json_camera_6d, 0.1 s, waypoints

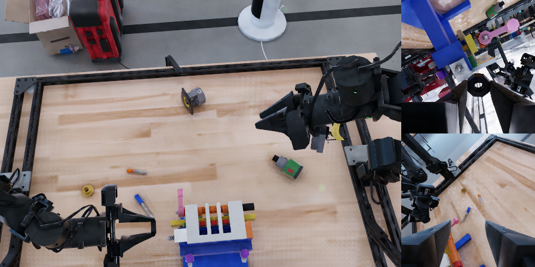R 123 -28 700, -89 15 43, 32 -45 83, 42. L -105 191 724, 99 -3 17, -3 -100 -1, 26. Camera 904, -1 -44 -90
{"right": {"position": [0.123, -0.028, 0.700], "rotation": [-0.320, -0.879, -0.354, 0.321, -0.452, 0.832], "gripper": 0.042}, "left": {"position": [-0.105, 0.191, 0.724], "rotation": [-0.168, -0.008, 0.986, -0.030, -0.999, -0.013], "gripper": 0.026}}

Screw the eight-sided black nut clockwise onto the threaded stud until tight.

{"right": {"position": [0.123, -0.028, 0.700], "rotation": [-0.318, -0.878, -0.357, 0.318, -0.454, 0.832], "gripper": 0.043}, "left": {"position": [-0.108, 0.210, 0.730], "rotation": [-0.096, 0.125, 0.987, -0.054, -0.991, 0.120], "gripper": 0.000}}
